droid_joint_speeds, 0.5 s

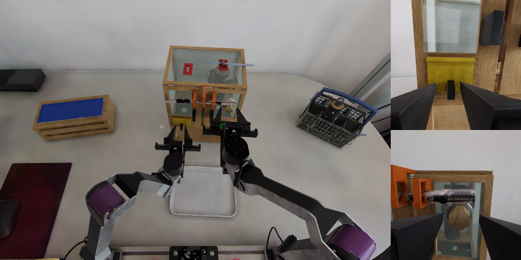R joints 39 89 48 42 42 0, 415 -119 299, 100 -8 0, -8 -100 0, 52. L joints -41 121 48 72 -37 -2, 434 48 160, 100 -6 0, -6 -100 1, 37. Camera 5 1 848, 52 -1 -85, -1 -100 1

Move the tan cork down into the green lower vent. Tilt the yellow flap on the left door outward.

[0.00, 0.03, 0.05, -0.02, 0.01, 0.00, 1.00, 0.00, 0.06, 0.03, 0.05, 0.01, 0.01, 1.00]
